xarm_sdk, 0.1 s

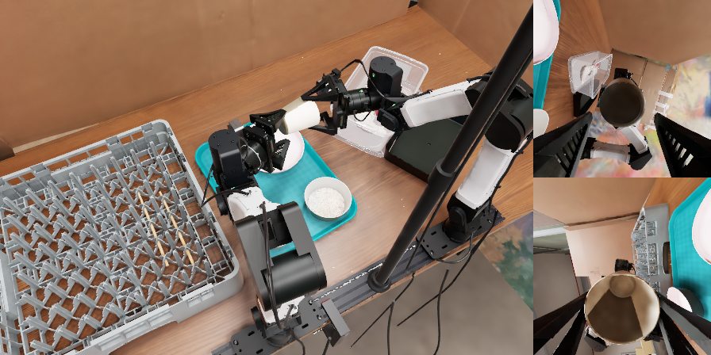R 361 -18 231, 26 97 -4, -13 -1 -99, 75. L 337 59 237, 37 -93 -7, 26 3 97, 82. Camera -155 363 941, 47 -25 -84, -47 -88 0
right.set_servo_cartesian([361.3, -18.2, 230.7, -92.5, 7.3, -15.2])
right.set_gripper_position(673)
left.set_servo_cartesian([337.4, 59.0, 237.0, 94.2, 14.5, 23.0])
left.set_gripper_position(737)

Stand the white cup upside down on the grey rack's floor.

right.set_servo_cartesian([361.3, -18.2, 230.6, -92.6, 7.4, -15.2])
right.set_gripper_position(308)
left.set_servo_cartesian([348.9, 51.5, 234.5, 94.4, 15.3, 24.0])
left.set_gripper_position(744)
